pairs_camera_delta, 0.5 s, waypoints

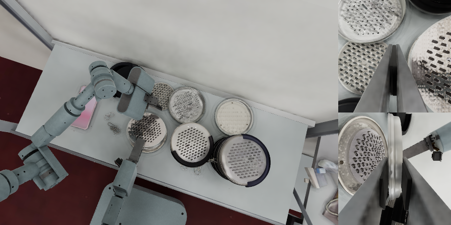R -103 110 835, 30 -83 47, 10 -47 -88, 14. L -43 -18 879, 47 31 83, -31 93 -17, 0. Camera 914, 0 -19 -98

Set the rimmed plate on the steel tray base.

R: position x=+0 y=+3 z=+6 grip=-14 | L: position x=-4 y=+13 z=+13 rotation rx=-0.1 ry=-0.2 rz=+0.0
